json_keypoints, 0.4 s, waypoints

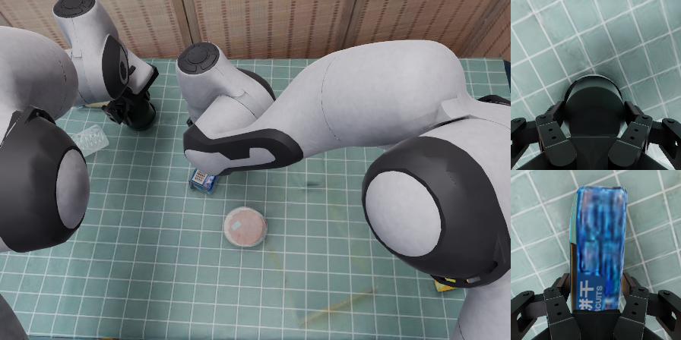R 530 83 36, 1 0 -100, -39 -92 0, 58. L 622 294 52, 0 0 -100, -90 44 0, 68. Camera 141 -27 850, 37 3 -93, 2 -100 -3
{"right": {"points": [528.9, 83.1, 156.1, 545.1, 118.9, 36.2, 514.6, 47.5, 35.9]}, "left": {"points": [622.0, 293.2, 172.1, 582.4, 313.2, 52.2, 661.4, 274.0, 52.0]}}

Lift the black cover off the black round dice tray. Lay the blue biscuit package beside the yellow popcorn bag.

{"right": {"points": [530.6, 85.5, 147.0, 537.9, 102.6, 27.0, 523.1, 68.4, 27.0]}, "left": {"points": [627.1, 293.3, 165.1, 605.3, 303.8, 45.1, 648.3, 282.3, 45.1]}}
